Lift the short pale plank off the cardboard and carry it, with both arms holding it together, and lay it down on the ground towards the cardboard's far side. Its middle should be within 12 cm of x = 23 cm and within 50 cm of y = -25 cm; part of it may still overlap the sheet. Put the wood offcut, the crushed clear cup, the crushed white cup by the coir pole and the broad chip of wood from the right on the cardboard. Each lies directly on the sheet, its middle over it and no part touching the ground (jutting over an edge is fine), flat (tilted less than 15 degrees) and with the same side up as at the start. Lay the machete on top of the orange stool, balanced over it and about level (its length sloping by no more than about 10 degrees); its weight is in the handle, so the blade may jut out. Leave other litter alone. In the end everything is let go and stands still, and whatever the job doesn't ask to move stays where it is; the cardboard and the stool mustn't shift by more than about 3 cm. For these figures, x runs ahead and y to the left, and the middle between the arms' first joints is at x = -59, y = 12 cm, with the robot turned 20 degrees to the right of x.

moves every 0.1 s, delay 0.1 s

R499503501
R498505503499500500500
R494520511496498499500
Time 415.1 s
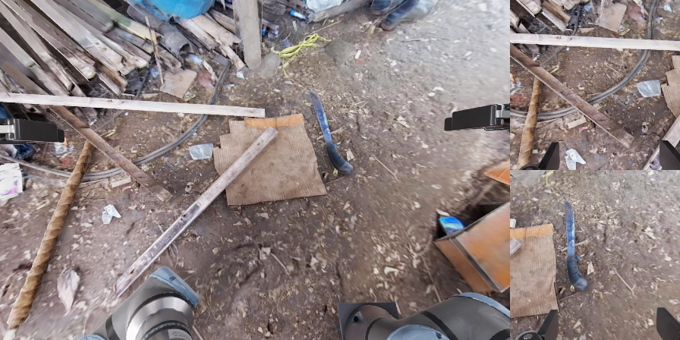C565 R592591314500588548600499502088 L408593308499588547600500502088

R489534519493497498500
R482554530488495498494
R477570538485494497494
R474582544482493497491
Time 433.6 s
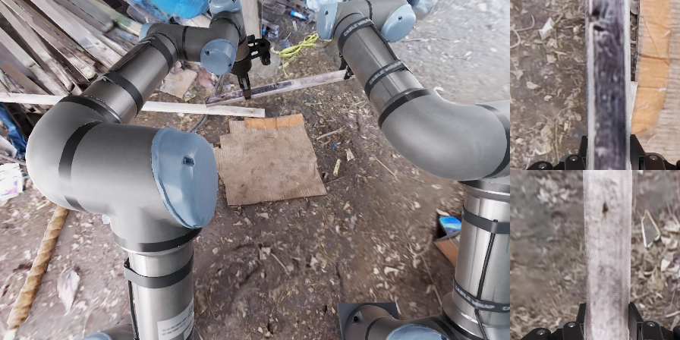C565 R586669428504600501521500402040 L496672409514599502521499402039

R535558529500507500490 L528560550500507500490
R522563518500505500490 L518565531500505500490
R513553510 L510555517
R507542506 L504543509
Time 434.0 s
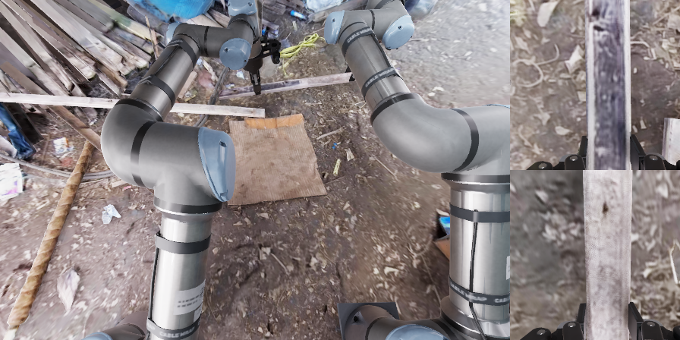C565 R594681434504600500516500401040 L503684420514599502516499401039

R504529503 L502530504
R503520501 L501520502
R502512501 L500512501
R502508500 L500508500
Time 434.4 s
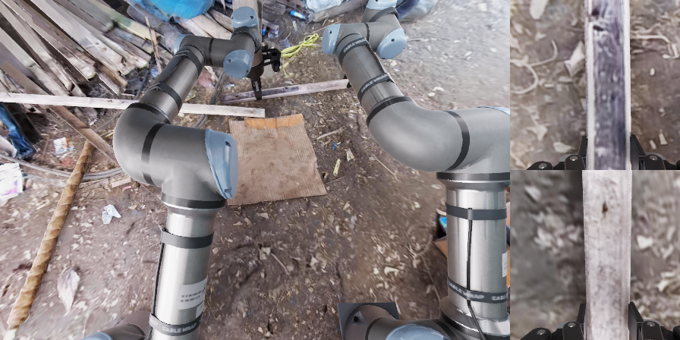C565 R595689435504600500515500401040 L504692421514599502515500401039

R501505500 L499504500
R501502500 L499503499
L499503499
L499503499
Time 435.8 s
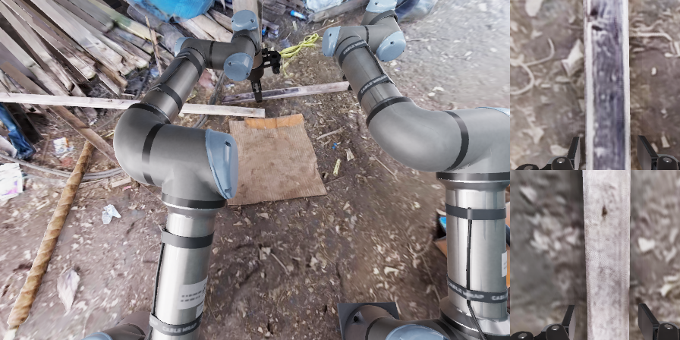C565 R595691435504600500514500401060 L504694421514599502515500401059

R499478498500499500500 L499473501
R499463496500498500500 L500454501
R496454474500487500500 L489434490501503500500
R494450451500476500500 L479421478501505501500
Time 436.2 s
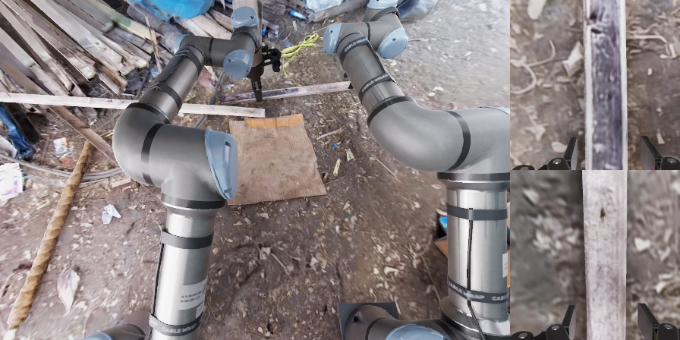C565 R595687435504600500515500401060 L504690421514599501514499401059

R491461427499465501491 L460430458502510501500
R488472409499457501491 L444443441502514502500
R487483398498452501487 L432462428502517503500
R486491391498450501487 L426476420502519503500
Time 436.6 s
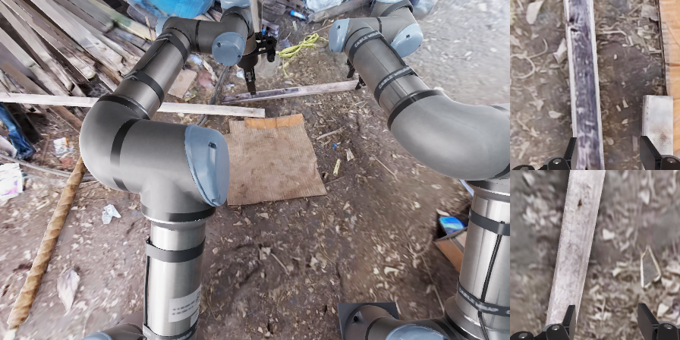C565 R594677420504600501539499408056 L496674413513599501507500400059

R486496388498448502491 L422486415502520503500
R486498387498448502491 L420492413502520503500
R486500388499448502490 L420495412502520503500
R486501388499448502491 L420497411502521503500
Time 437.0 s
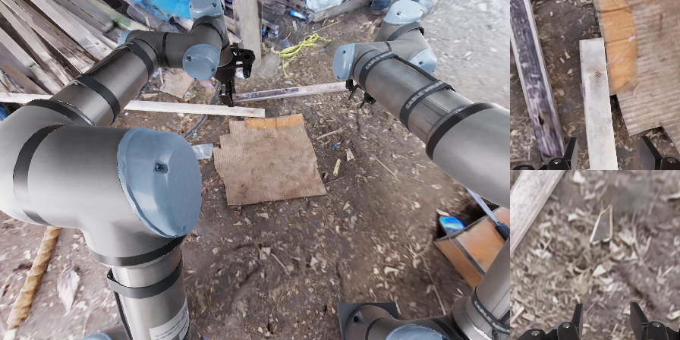C565 R591675395502600500573498432045 L478670393511599501491502400059

R487503394499451502491 L420498411502521503500
R488506400499453502492 L420498411502521503500
R490510414500460501494 L420498411502521503500
R491514427500466501494 L420498411502521503500
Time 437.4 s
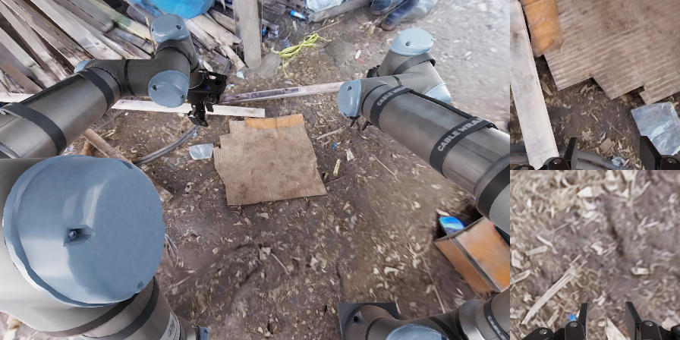C565 R588675369501600500594499467036 L459670372509600500474503404059

R493516446500475501500 L420498412502521503500
R494517462500482501500 L420498412502521503500
R496514476500489501500 L420499412501521503500
R497511486500494500500 L421499412501521503500
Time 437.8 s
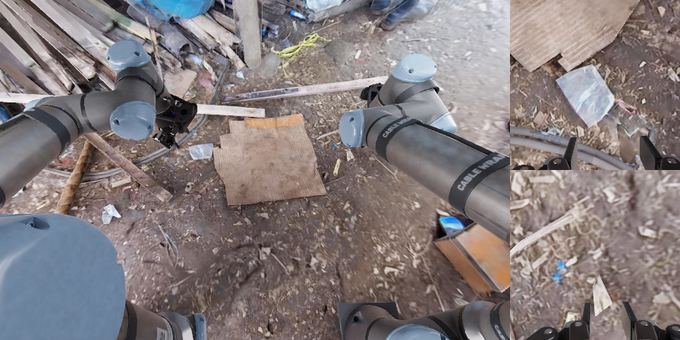C565 R586679355500600500599500490031 L439669351506600500457503410059

R498507492500497500500 L421499411501521503500
R498504496 L421499411501521503500
R498502498 L421499412501521503500
R499501499 L421499412501520503500
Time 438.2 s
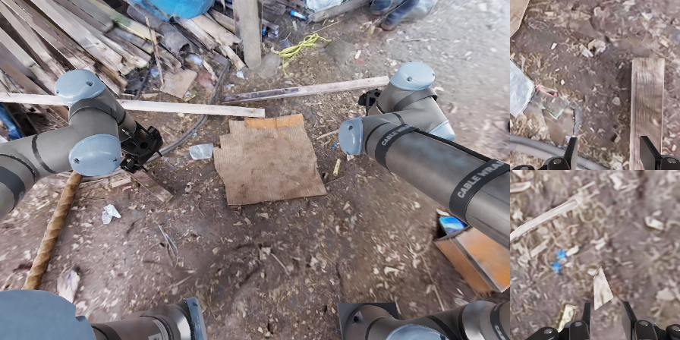C565 R586681353500600500600500493031 L420669330504600500442503419059

L425502416500520503500
L428504419500519503500
L438508429500517502500
L446512438500514502500
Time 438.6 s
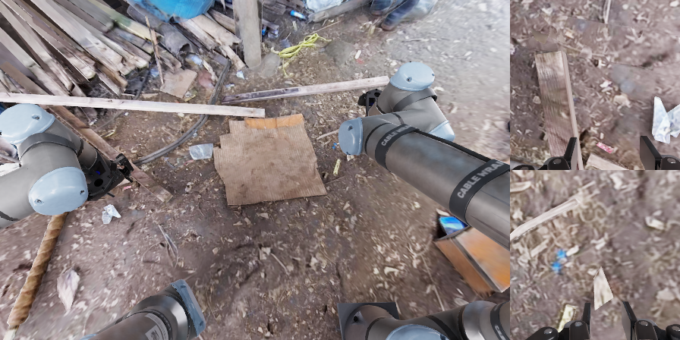C565 R586681353500600500600500493031 L401670310502600500429501429059

L460515454500511501500
L471517467500507501500
L482515480500505501500
L490511488
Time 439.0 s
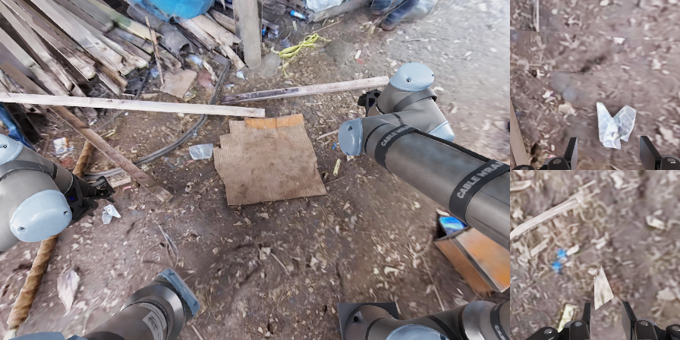C565 R585681352500600500600500494031 L391673298501600500423501437059

L494507494
L497504497
L498502499
hold
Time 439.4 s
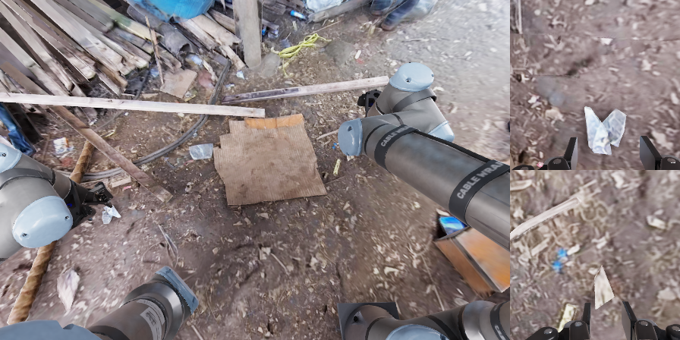C565 R585681352500600500600500494031 L389675296500600500421500438059

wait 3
R500503500500499500500 L499502499
R500506501 L499505500
R500517501501498500500 L500517500
R501529501501497500500 L500528501500499500500
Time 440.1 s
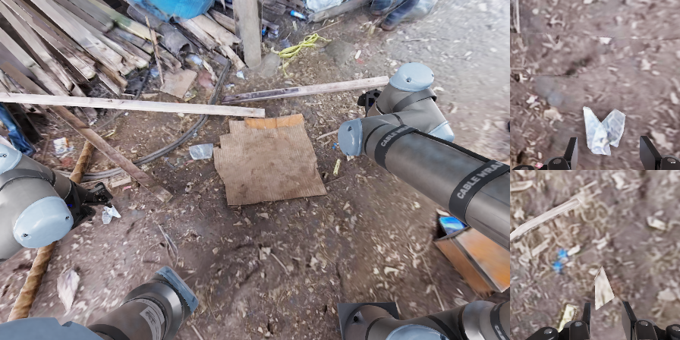C565 R585681353500600500600500494031 L389676296500600500421500438059

R501533500 L500534500
R501533500 L501538500
R501527500 L501532500
R501520499 L501525500
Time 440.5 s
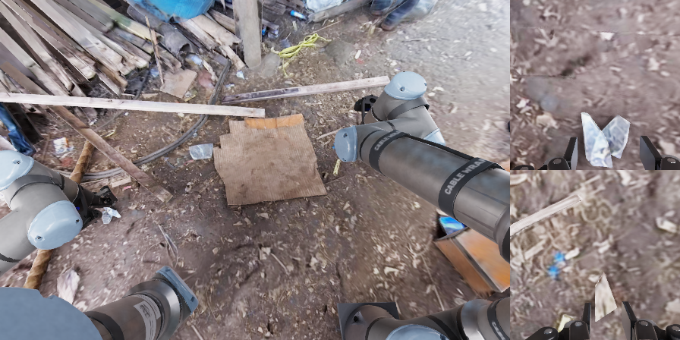C565 R585689353500600501600500496031 L389685296500600500422500438059

R501514499 L501517500
R501509499 L501510500
R501506499 L501506500
R501504499 L500503500
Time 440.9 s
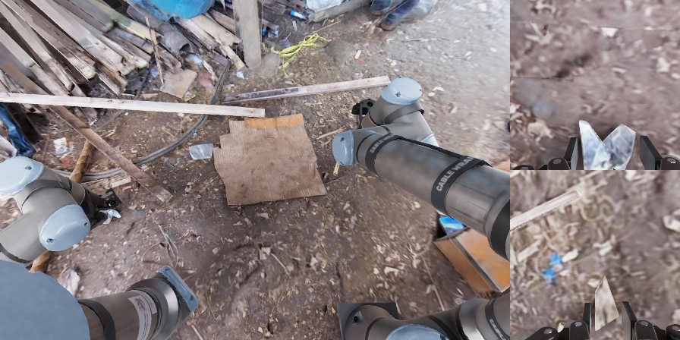C565 R585691353500600501600500497031 L389688296500600500422500438059

R501503499
R500502499
hold
hold
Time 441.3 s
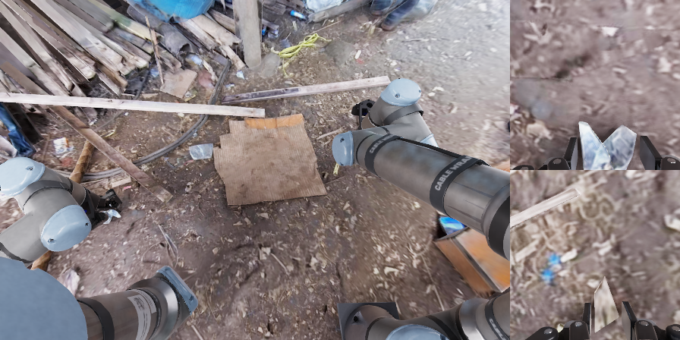C565 R585692353500600501600500497031 L389689296500600500422500438059

R500500500
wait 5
R500500501
R500501501
hold
hold
hold
hold
R500500501500500500469 L501500500500500500460
R500500501500500500469 L501500500500500500460
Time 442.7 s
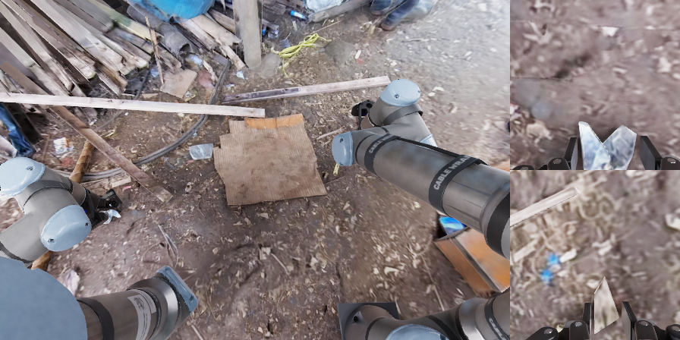C565 R586693353500600501600500497031 L389689296500600500422500438059

R500500500500500500469 L501500500500500500460
hold
R500500500500500500479 L501500500500500500460
R500500500500500500479 L500500500500500500460
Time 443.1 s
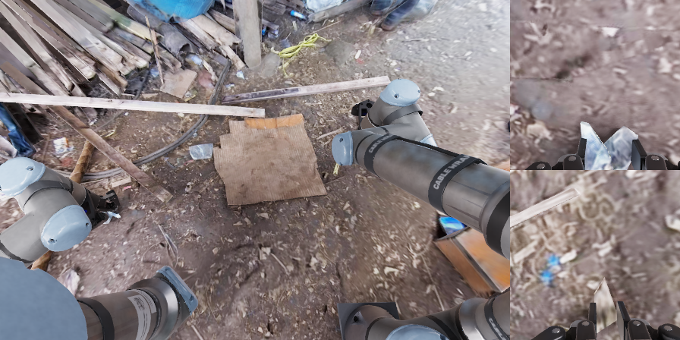C565 R586693353500600501600500497022 L389689296500600500422500438041

R500500500500500500479 L500500500500500500460
R500496500 L500497500500500500460
R500493500 L500494500
R498476499 L501477500
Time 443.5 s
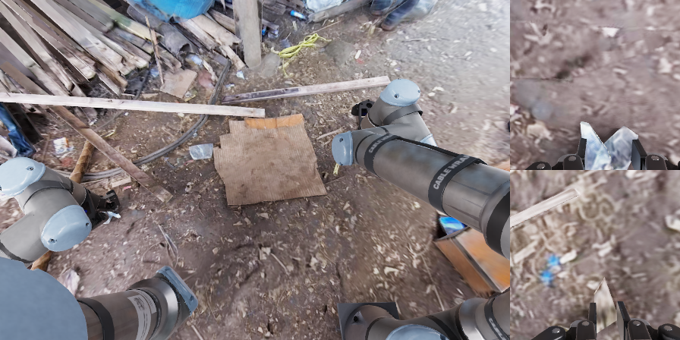C565 R586693353500600501600500497022 L389689296500600500422500438041

R496458499 L501462501
R473448497500497500490 L518447510501502500490
R450443494500495500490 L535438517501505500490
R425455491500492500490 L558446527500508500490
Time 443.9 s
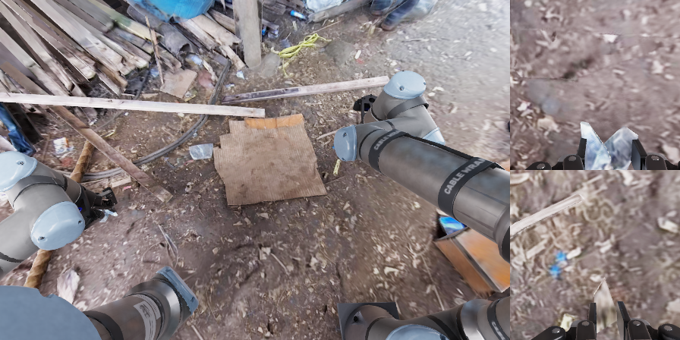C565 R584685353500600501600500497022 L390682297500600500422500438041

R407467489499490500490 L576457535500510500490
R398484488499489500490 L588472540500511500490
R394497487499489500490 L595483543500512500490
R406517488500490500490 L599490545500513500490
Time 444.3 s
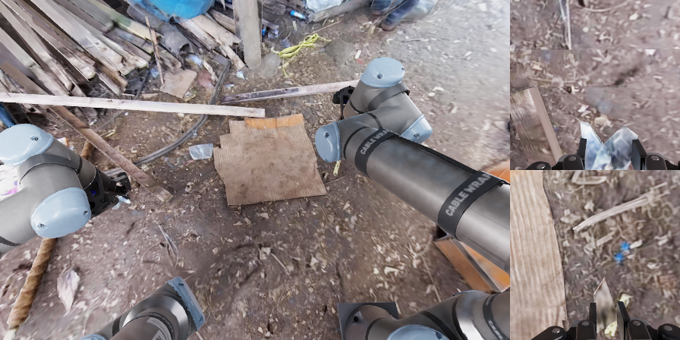C565 R564677351500600500600500504022 L406671304500600500417500444041

R419534490500492500490 L601495545500513500490
R444540492500494500490 L602498546500513500490
R465542494499496500490 L603499546500513500490
R481533495 L603499547501513500490
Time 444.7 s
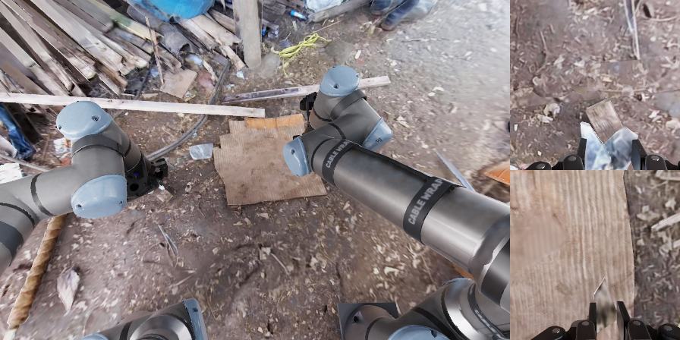C565 R544682349500600500599500511022 L430669315500600500412500453041

R491524497 L604500547501513500490
R495515497 L603502546501513500490
R498509498 L602505546500513500490
R498506498 L597515543500513500490
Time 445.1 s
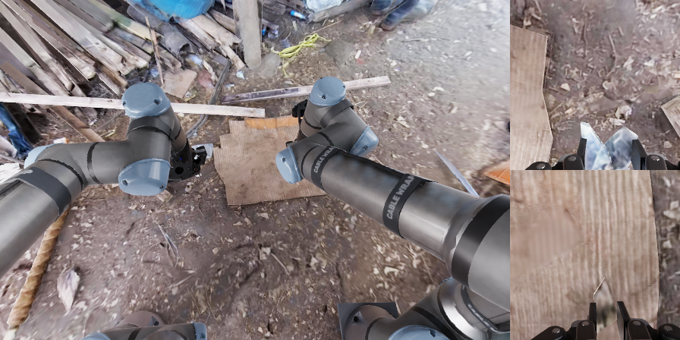C565 R541689349500600500599500513022 L458669327500600500407500464041

R499503498 L591525541500512500490
R499502498 L572541532500509500490
R499501498 L554553524500507500490
R499501498 L534551515500504500490
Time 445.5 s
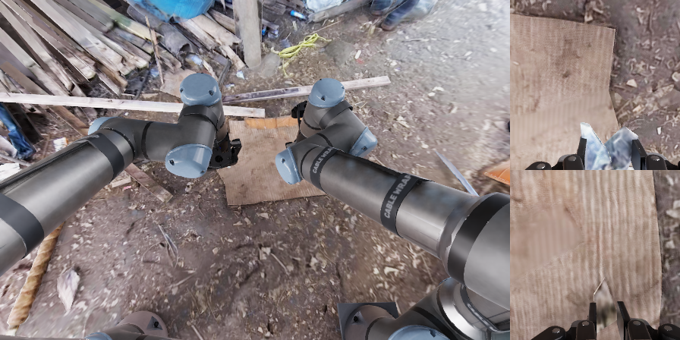C565 R541689349500600500599500513022 L476674335500600500404500472041

R499501498 L520546509
L510533505
L505523503
L502515501
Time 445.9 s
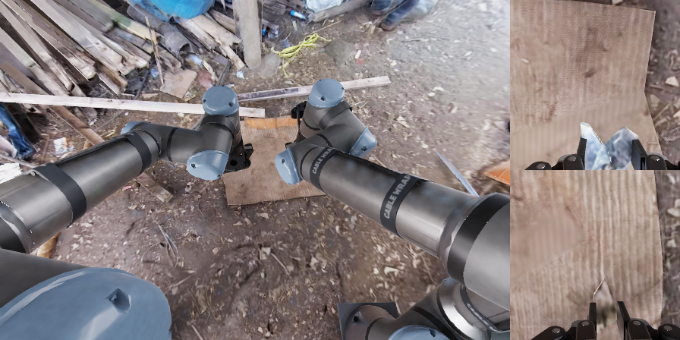C565 R540690348500600500599500513022 L482685338500600500403500475041

L501509501
L500505500
L500503500
L500502500
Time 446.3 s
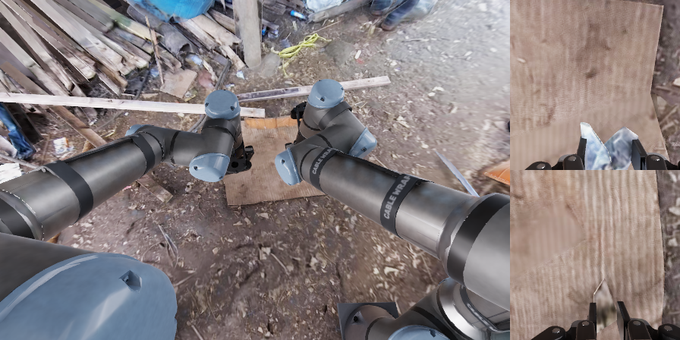C565 R540690348500600499599500513022 L483688338500600500403500475041

hold
hold
R501500501501500500514 L500501500500500500514
R500499501501500500514 L500500500500500500514
R501496501501500500514 L500497500500500500514
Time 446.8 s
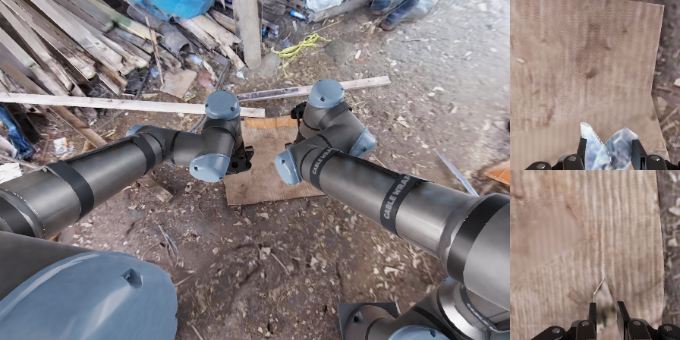C565 R540690348500600500599500513022 L483688338500600500403500475041

R501492500500500500514 L500494500500500500514
R500473500500500500507 L500478500500500500514
R500455500 L499462500
R514434503500500500508 L483446499501492500500
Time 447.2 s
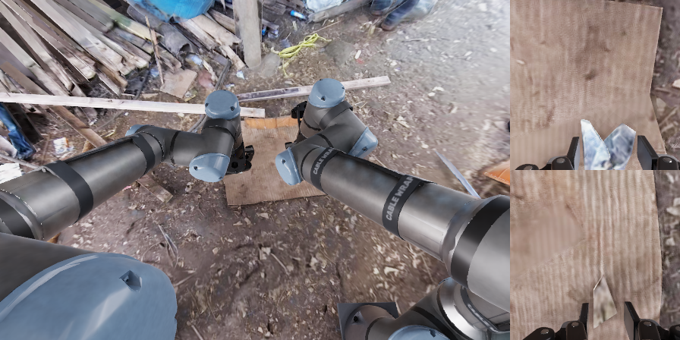C565 R541688348500600500599500513036 L483687338500600499403500475055

R528420505500500500508 L467436496501484500500
R554424509500500500523 L442443492501471500494
R575432512500500500523 L422452489500462500494
R590448515500500500530 L408468486500454500490
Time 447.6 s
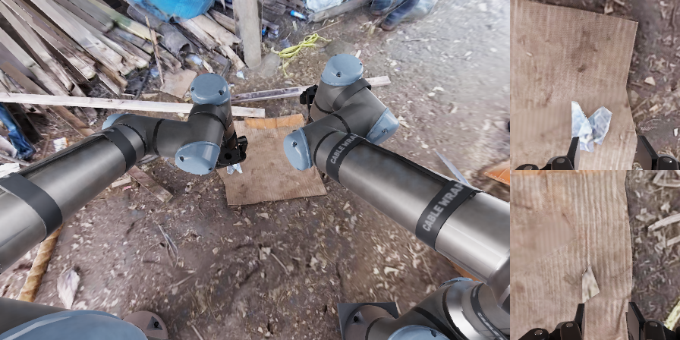C565 R546672349500600499599500513043 L476674337500600500407500464055

R599460516501500500530 L399481483500450500490
R595471515501500500526 L395489482500448500491
R588478514501500500524 L393494481500447500493
R572484511500500500516 L392497481500446500492
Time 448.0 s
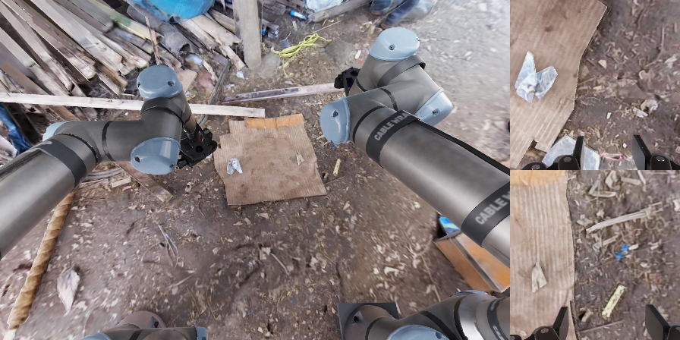C565 R568661353500600500599500513073 L453668334500600500428500431046

R558488509500500500514 L391498481500446500493
R540491506500500500505 L391498481500446500492
R526495504500500500505 L391498481500446500493
R515497502 L392500482500447500492
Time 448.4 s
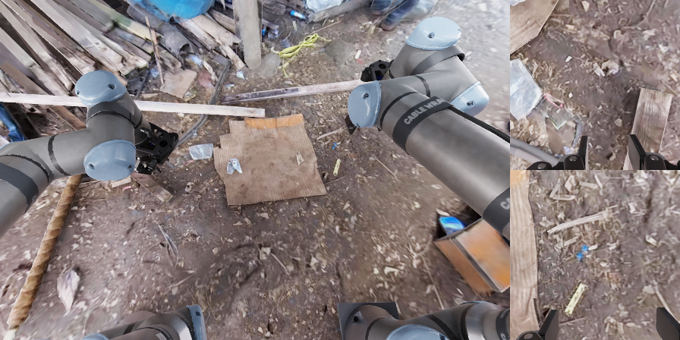C565 R583658355500600500599500513088 L427668330500600500465500406039

R508498501 L394503482500447500493
R505499501 L402510483500451500493
R503500501 L409516484500455501494
R502500501 L427525486500464501495
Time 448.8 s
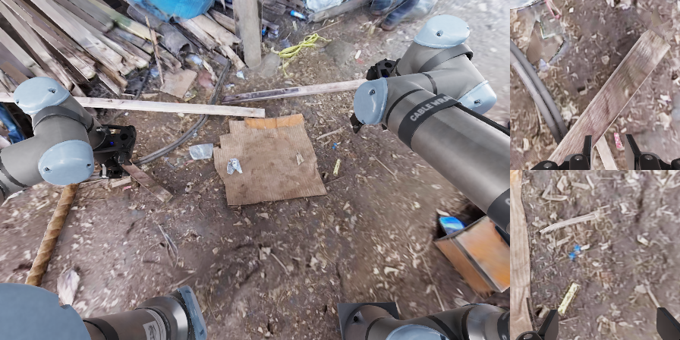C565 R586657355500600500599500513088 L402669326501600500508500400032

L443531489500472501500
L461530492500481500500
L476528495500488500500
L486520497500493500500
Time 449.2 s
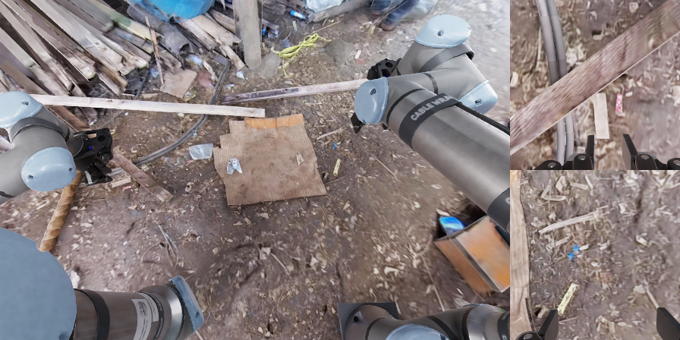C565 R586657356500600500599500513088 L387675324500600500533500406028

L493514498500497500500
L496508499
L498504499
L498502500
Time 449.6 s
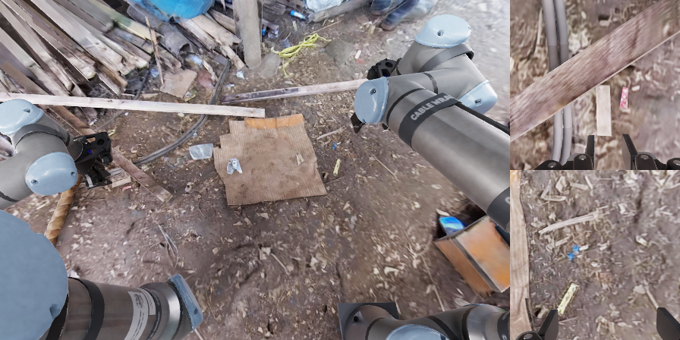C565 R586657356500600500599500513088 L385679323500600500537500407028

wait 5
L500502500498499500500
L501505501496499500500
L502516502494498499500
L504527503492498499500
